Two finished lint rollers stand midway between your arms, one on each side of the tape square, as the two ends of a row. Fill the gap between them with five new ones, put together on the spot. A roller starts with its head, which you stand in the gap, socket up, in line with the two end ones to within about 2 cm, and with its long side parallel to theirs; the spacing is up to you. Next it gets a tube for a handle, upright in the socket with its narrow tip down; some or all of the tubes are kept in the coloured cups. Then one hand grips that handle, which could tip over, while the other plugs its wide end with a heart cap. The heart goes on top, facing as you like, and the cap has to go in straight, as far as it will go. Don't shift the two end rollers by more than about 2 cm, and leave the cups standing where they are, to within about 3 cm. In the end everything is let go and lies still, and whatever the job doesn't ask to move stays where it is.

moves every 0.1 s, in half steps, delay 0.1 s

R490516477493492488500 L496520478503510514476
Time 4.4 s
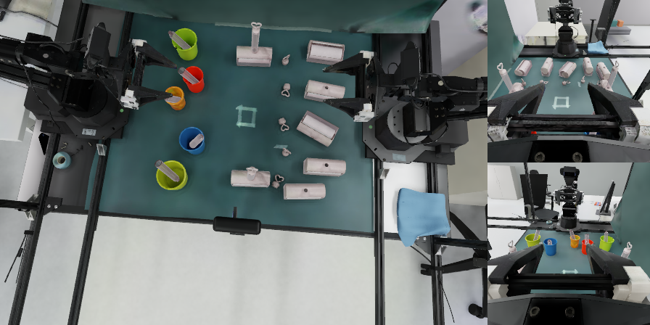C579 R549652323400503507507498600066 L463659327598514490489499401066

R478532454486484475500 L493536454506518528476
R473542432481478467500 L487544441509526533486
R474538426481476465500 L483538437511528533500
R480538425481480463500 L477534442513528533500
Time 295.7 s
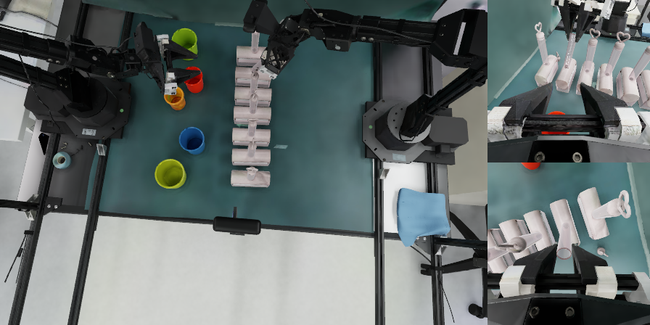C579 R519690359465593515540500592019 L473684352594527519520500402042

R502512494
R508512493
R507506491
R509508491
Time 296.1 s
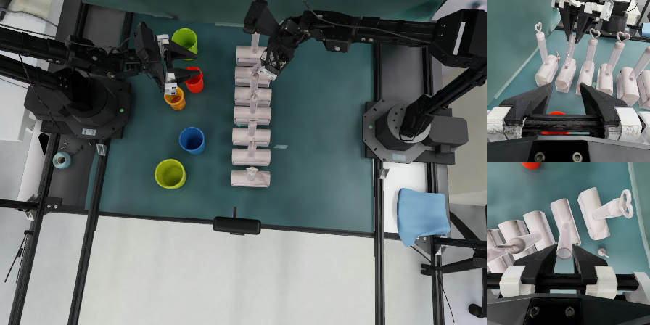C579 R519691359465592515540501592019 L473684352594527519520500402042

R509508491
R507508491
R508508493
R507508491
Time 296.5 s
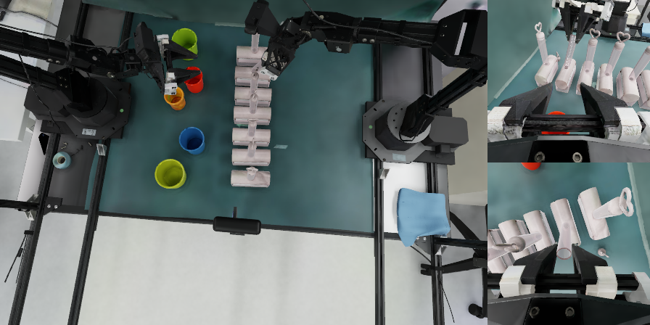C579 R520691359464592515540501592019 L473684352594527519520500402042

R508508493
R506506494
R504506494
R504506494
R504506494
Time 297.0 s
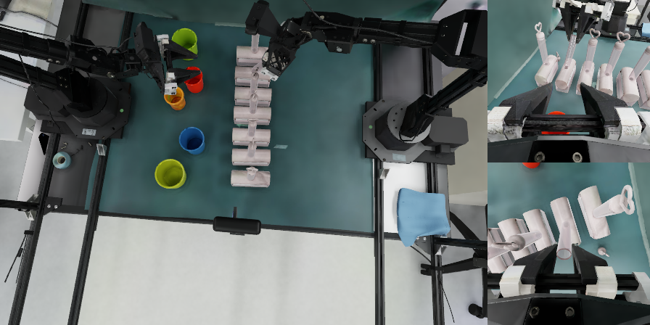C579 R520691358465592515540500592019 L473684352594527519520500402042

R502504496
R500504498
R500504498
hold
R500504498
hold
hold
R498502496
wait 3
R490502501495498490490
R484500503492498479490
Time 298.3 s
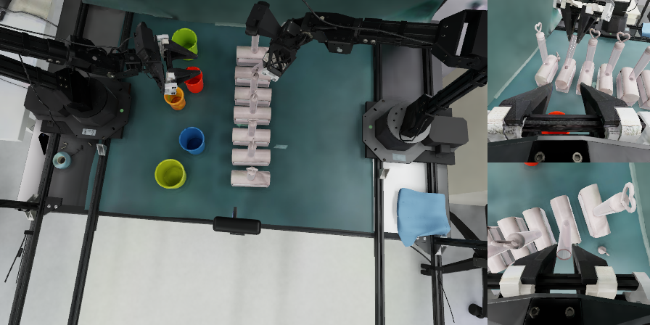C579 R521691358467593514540500592019 L473684352594527519520500402042

R477498508490498473490
R475498508488500471490
R480500506492500481490
R482502505493500483490
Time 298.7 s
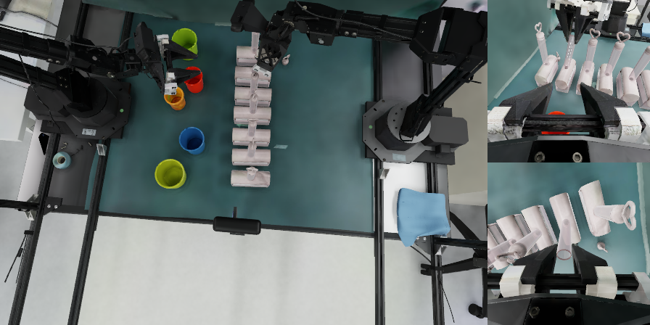C579 R518691359482598508540499592019 L473684352594527519520500402042

R480502506493498483490
R480502506493500485490
R480504506493500485490
R480504506493500485490
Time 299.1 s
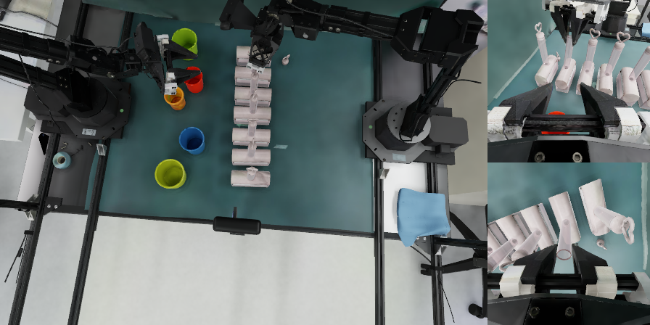C579 R516691360493600504540499592019 L473684352594527519520500402042

R479504508493500483490
R484506505495500488490
R488504503
R490504503
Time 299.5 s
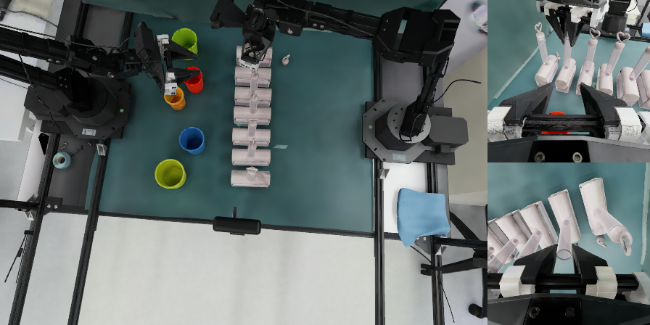C579 R514691361501600501540499592019 L473684352594527519520500402042

R492504503
R492504503
R492504503
R492504503
R492504503
R492504503
R492504503
R492506501
R492504501
R492504501
R492504501
R492504501
R492504501
R492504501
R492504501500498502519
R492504501500498502519
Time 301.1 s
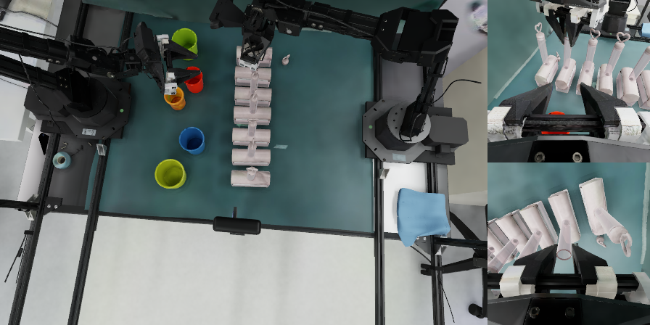C579 R514691361501600501540499592022 L473684352594527519520500402042

R492502501500498502515
R494490500
R494488500
R496488502
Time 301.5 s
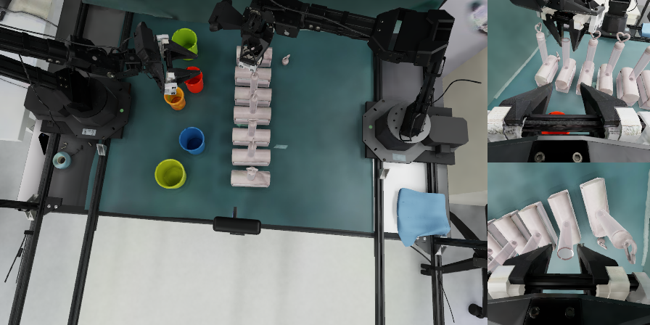C579 R514693361502600500539499592037 L473684352594527519520500402042

R496488500
R500464502498498502500 L529508506500498498500
R504440502 L557514514500498494500
R508426503496498502500 L569516517502500494500
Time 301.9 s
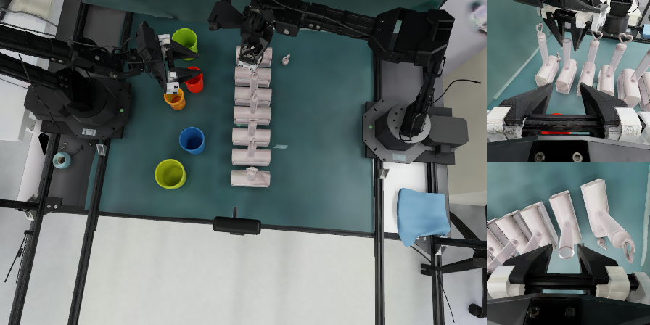C579 R513690361502600499538500593037 L477685353594526520521499402042

R523448508490492503500 L575514516501500492500
R537474511482486503500 L578516518501500492500
R545494515480486504500 L576516518501500492500
R553504514478486504500 L576516520504500494500
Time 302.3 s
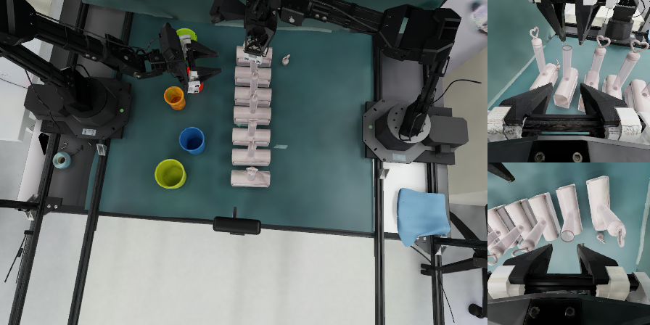C579 R517684361501600491529508595037 L491689356595522520521499402042

R555508508476484506500 L578516520502498494500
R550510504476486506500 L574514520502498494500
R550508500475486510500 L576512518
R550508498475486512500 L578512518
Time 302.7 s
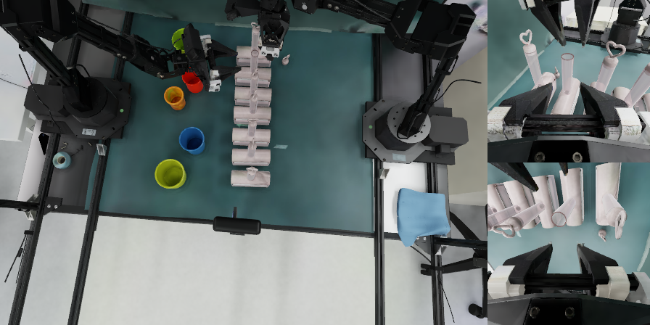C579 R525687361499597477517523596037 L504692359596520521522498402042

R548506498477488512500 L576508518
R554506496473488518500 L547504510
R560508491470484522500 L518498505
R561506489468486529500 L504494500
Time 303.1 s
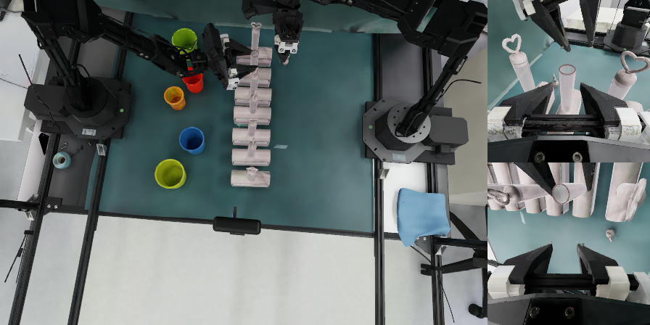C579 R533689360493592462502538592037 L513695361596519521522498402042

R559504489470488532500 L502494500
R553500486473492536500 L502492500
R549498484475492538500 L502492498
R545496483477496542500 L500492498
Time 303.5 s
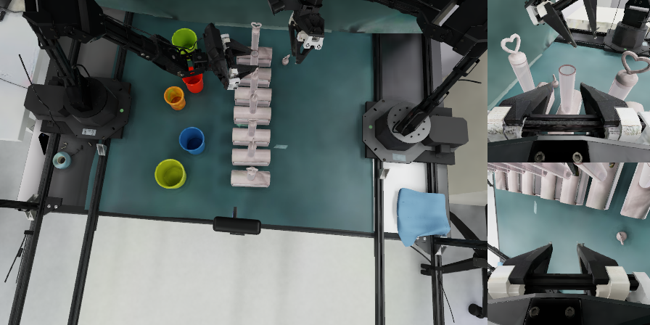C579 R542689358478582447484551585037 L513695361596519521522499402042

R543498483479498542500 L500492500
R539494485483502543500 L500492500
R535494485485506545500 L500492500
R533494487489508545500 L500492500
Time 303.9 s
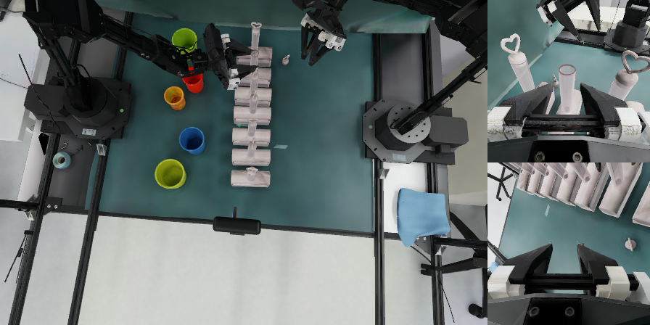C579 R549688356458569440467550580037 L513695361596520521522499402042

R529492490493510545500 L500492500
R527494492497514544500 L500496500
R526494494499516544500
R509510511501518542500
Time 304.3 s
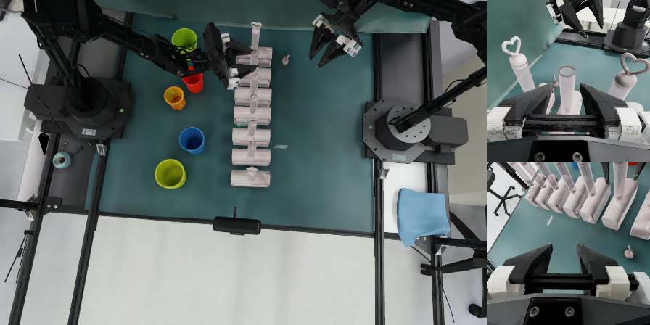C579 R553686355438555444458538583037 L513694361596519521522499402042

R492526527503520542500
R481546540503522534500
R478560548502524526500
R479560546502522520500
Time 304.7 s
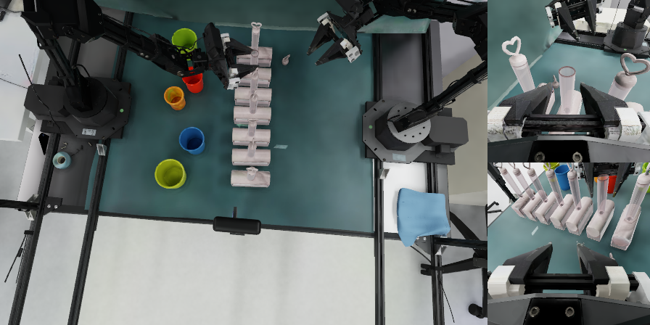C579 R550691362422543455459521589037 L513694361596519521522499402042

R485566545503522516500
R491570545503524514500
R495574542505524512500
R498556528501520508500
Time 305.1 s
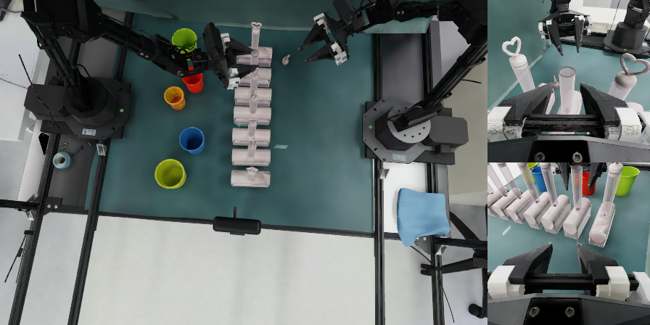C579 R547701370413538467468509594037 L513694361596519521522499402042

R504550522498516502500
R507548517498514500500
R511548515498514500500
R509542511498512500500
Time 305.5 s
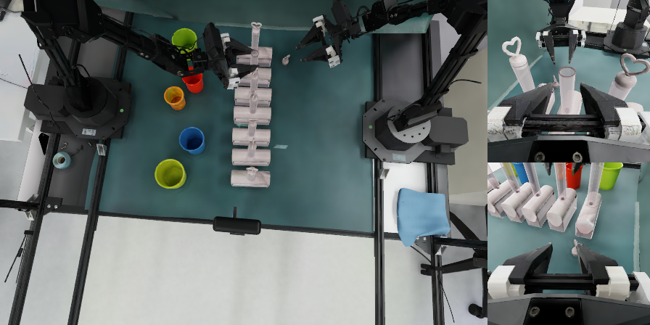C579 R547708375411538476475503597037 L513694361596519521522499402042

R509534507496512500500
R508532501494510500500
R510528501494508500500
R510526499494506500500
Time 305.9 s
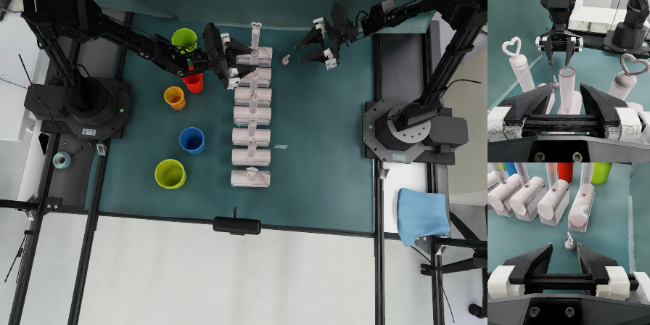C579 R547712377410538481479501598037 L513694361596519521522499402042

R510524501496508500500
R510524501496508500500
R510522497494506500500
R510516493492504501500
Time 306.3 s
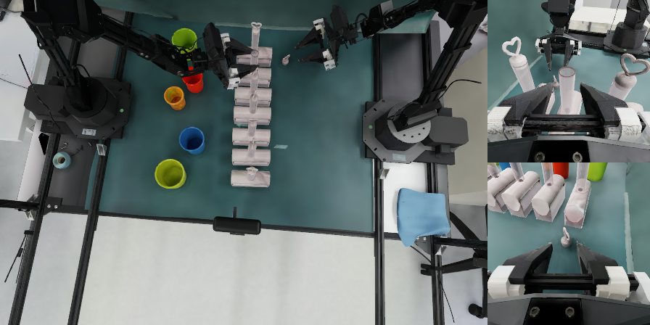C579 R547714379409538484482498598037 L513694361596519521522499402042

R509512491492504501500
R507512489490502499500
R507510491492502499500
R507510491492502501500
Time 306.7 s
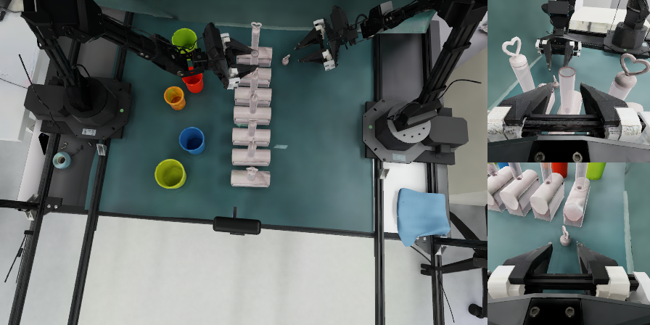C579 R547715379409538484482499598037 L513694361596519521522499402042

R507508491492502501500
R504504496
hold
hold
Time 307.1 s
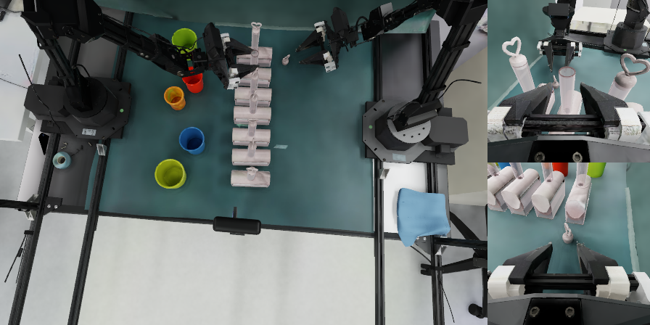C579 R548716378409537483483502599037 L513694361596519521522499402042

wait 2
R484508501500500500506 L500500498500500500460
R470514504500500500507 L500500498500500500460
R464514505 L500500498502500500472
R462510501 L500498498502502498483
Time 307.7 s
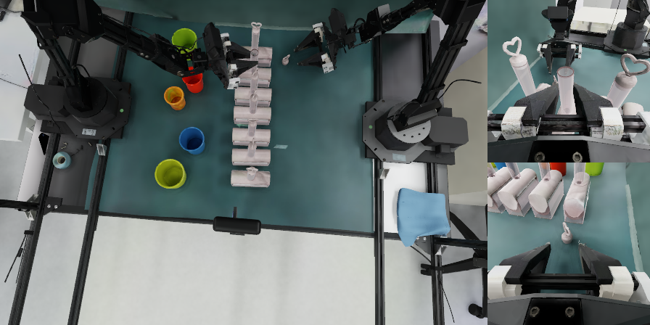C579 R545718378409537484484504599043 L513694362596519522522499402018

R468508502 L502498496500502498483
R472506502 L500502498500500500483
R474504502 L500506496
R476504500
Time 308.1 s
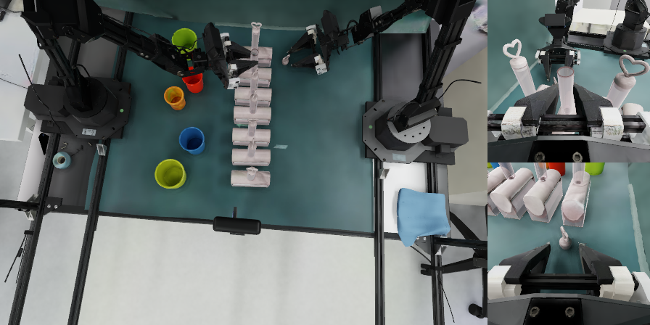C579 R541720378409537484484505599043 L513693362596518522522500402018

R480500502 L500504498
R480500500 L500504496
R480502498 L500504498
R484500497506498500500 L502504496
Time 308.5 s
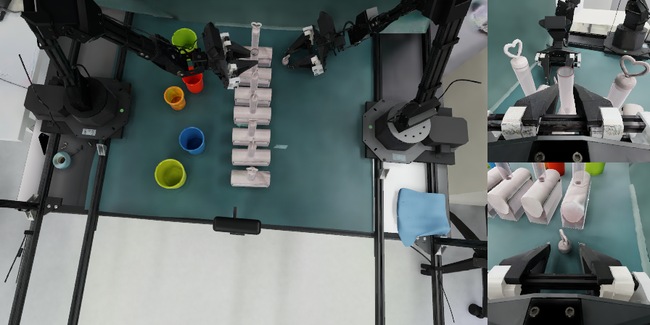C579 R539721378409537484485505599043 L514693361596518522522499402018

R488500499 L500504498
R492498501 L500504498
R494494500504496502500
R494494500504496502500
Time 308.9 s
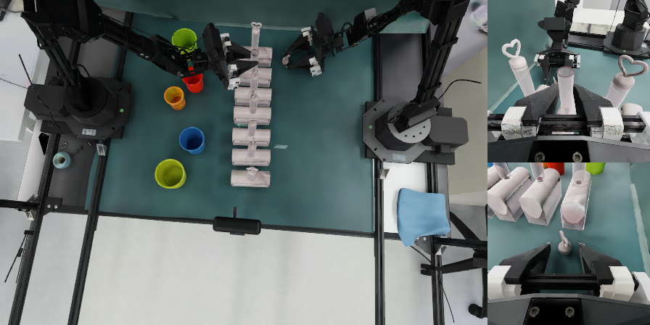C579 R539721378409538484485504599043 L514693361596518521522500402018

R494494500504496502500
R494496500
R494496500
hold
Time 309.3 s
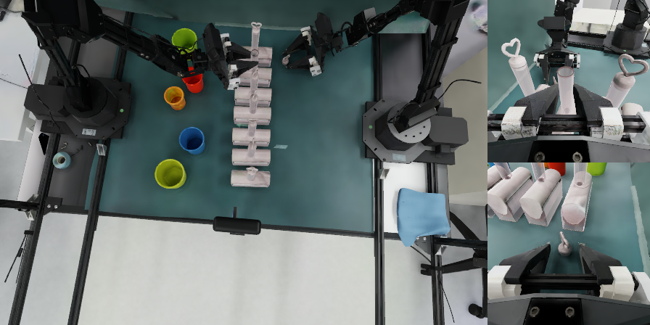C579 R538721378409537484484503599043 L514693361596518521522500402018

hold
hold
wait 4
R500500502500500500460
R500500500500500500460
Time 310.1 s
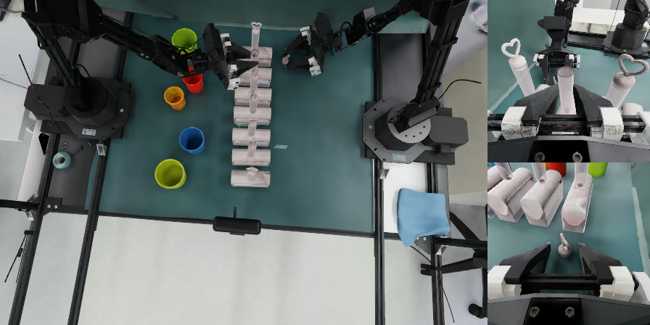C579 R538720377409537483483503599030 L514694361596518521522500402018

R500500500500500500470
R500500500500500500481
R500500502500502500481
R500500500500500500481
R500460496498498498490
R497418490
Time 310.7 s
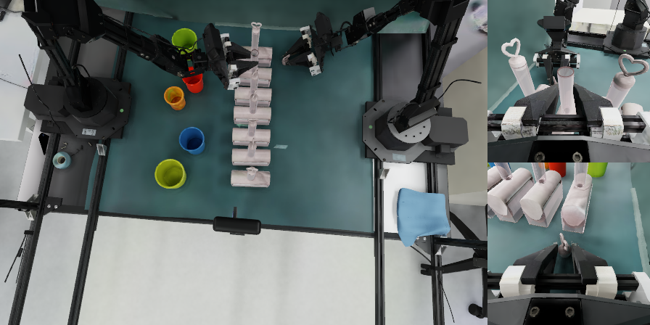C579 R538719377409538483483504598019 L514694361596518521522500402018

R492404475491490489490
R488420451485484481490
R487436439484480473490
R490438443488482469490
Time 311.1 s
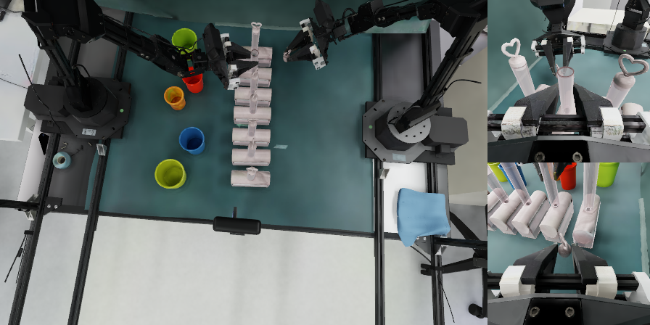C579 R536705370415544472477516596019 L514694361596518521522500402018

R496442450491488465490
R499444456495492462490
R501464464499498460490
R504480470503502460490
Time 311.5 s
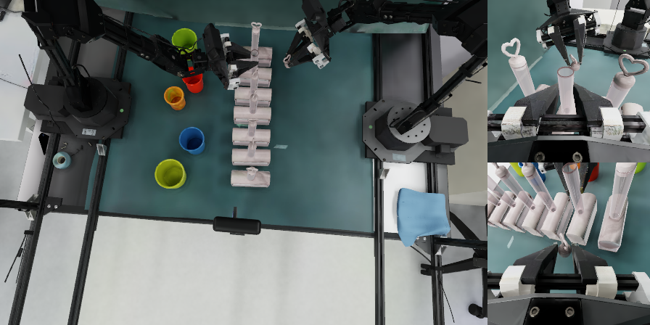C579 R536698361430561463477530593019 L514694361596518521522500402018

R503492482509508461490
R501500486513512463490
R498496494518518467490
R494488500520520470490
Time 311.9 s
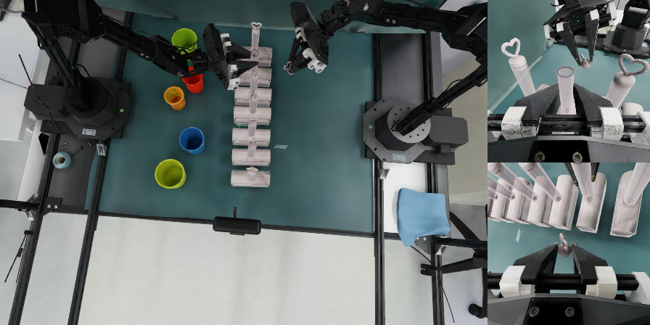C579 R537699356446578469492532595019 L514694361596518521522500402018

R488478505524524476490
R483472511529528482490
R475458514531530492490
R469450514532532500490
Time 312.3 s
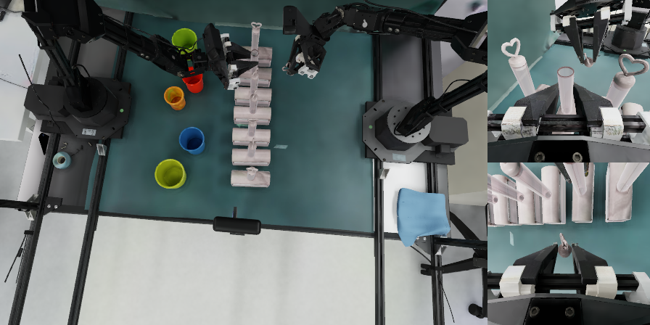C579 R536696356455589488513519597019 L514694361596518521522500402018

R461436513533532510490
R455426511531530516490
R446418508528526524490
R440414505524524528490
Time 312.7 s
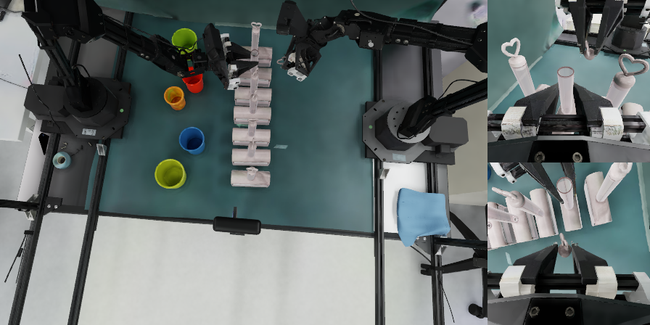C579 R530686356452587512532505595019 L514694361596518521522500402018

R443438512518516523490
R447462516513506515490
R456480521507502510490
R461490519505502508490
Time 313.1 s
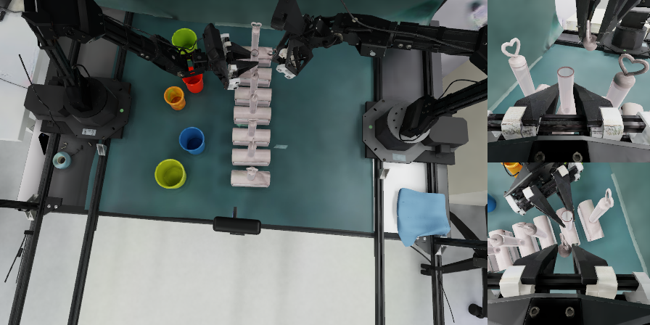C579 R523680357446581521537501593020 L514694361596518521522500402018

R467492517503502508490
R469492512502504506490
R471490512502502506490
R471490512502502506490
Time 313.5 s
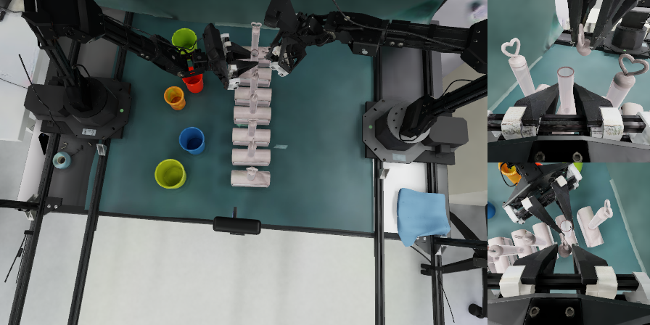C579 R520680359445581522538501592020 L514694361596518521522500402018

R471492510502502506490
R475490512502502506490
R481488508502500506490
R485488507502500506490
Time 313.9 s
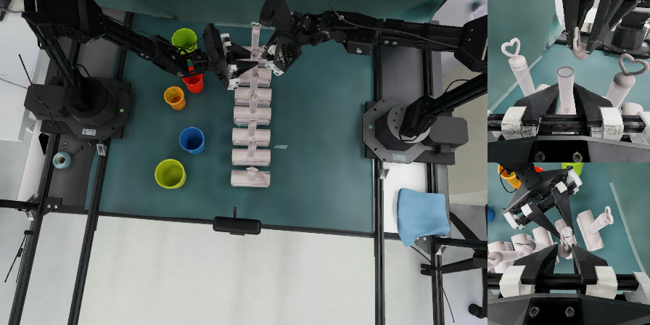C579 R517680359445581522539501592020 L514694361596518521522500402018

R486490507502500506490
R486490507502502506490
R486488507502500506490
R490492505
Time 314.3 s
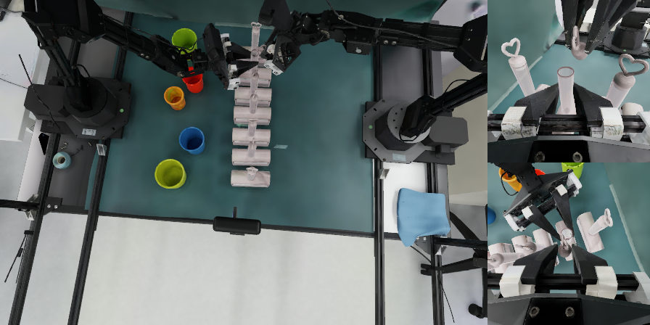C579 R516679360444580523539501592020 L514694361596518521522500402018

R494496504
hold
hold
hold
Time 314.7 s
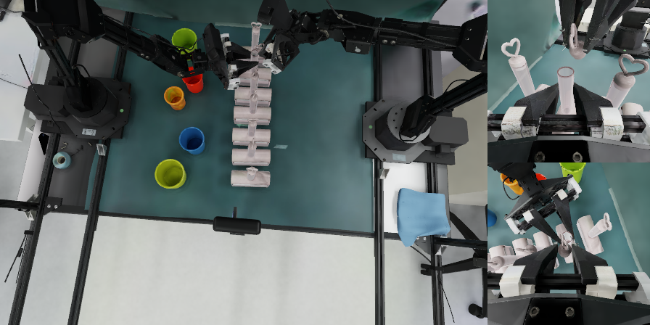C579 R516679360443579523538501592020 L514694361596518521522500402018

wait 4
R494502504
R489506509502500500490
R485506511
R483506511504500502490
R483504511
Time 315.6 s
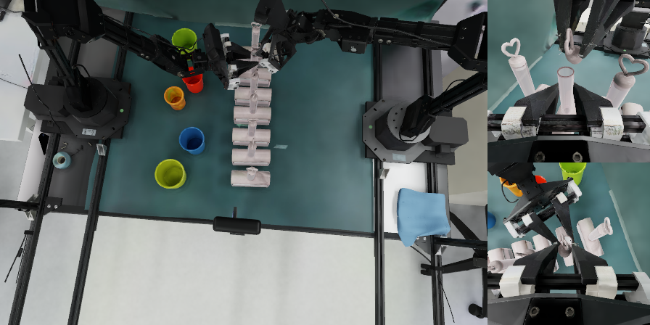C579 R513680361443579523538500592020 L514694361596518521522500402018

R483504511
R490504507
R496504506
R498508502
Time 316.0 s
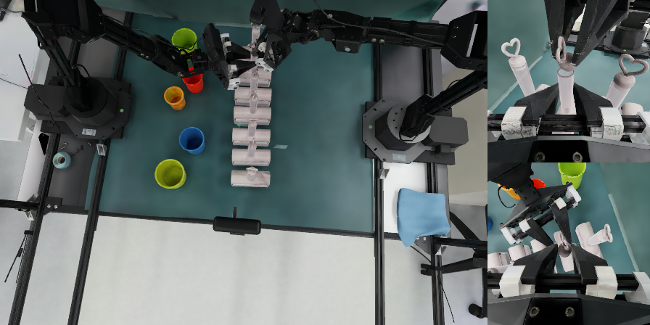C579 R511681363443578524538500592020 L514694361596518521522500402018

R498510502
R500514500
R502514500
R502514500
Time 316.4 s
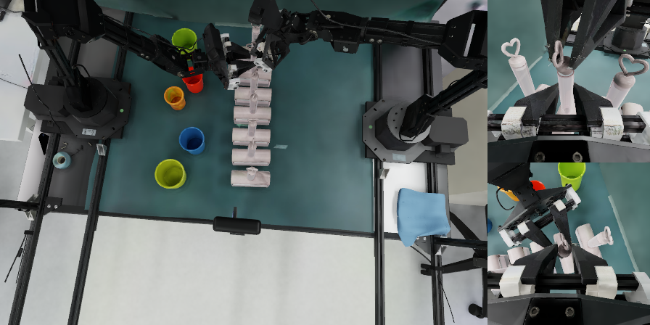C579 R510682363442578524538500592020 L514694361596518521522500402018

R502510500
R502512500
R502508500
R502508500
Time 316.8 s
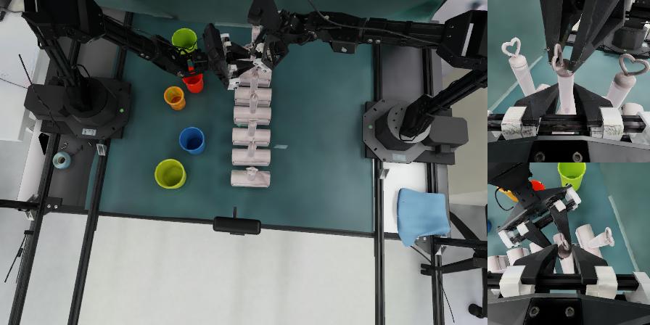C579 R510683363442578524538500592020 L514694361596518522522500402018

R504508500
R502508498
R502506500
R502506500
R504506500
R502506500
R504506500
R502504500
R502504500
R502504500
R502504500
R502504500
R502504500
R502504500
R502504500
R502504500
R502504500
R502504500505500508490
R504504500507500517490
R504504498510500523490
R504502498510500525490
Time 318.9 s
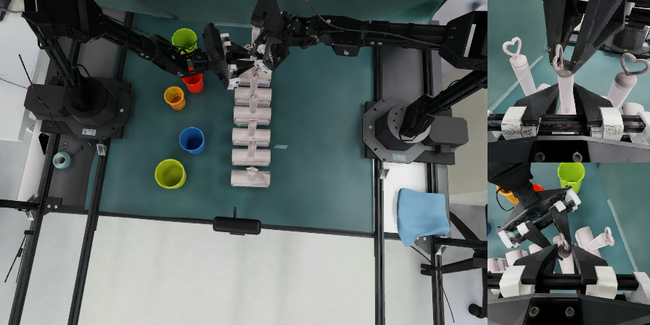C579 R510683363436572527538500592019 L513694362596518522522500403018

R504504498510498523490
R506504498510498523490
R504504498510500527490
R506502496513500533490
